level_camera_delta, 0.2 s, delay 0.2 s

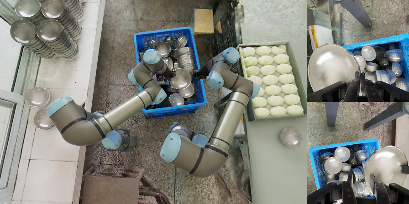R 240 1033 398, -34 94 2, -94 -34 4, 37. L 77 1063 405, 35 94 -2, -94 35 4, 4. Camera 1343, -2 97 23, 100 2 0

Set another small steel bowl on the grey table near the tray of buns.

R492512500500500500499 L508499500500500500496
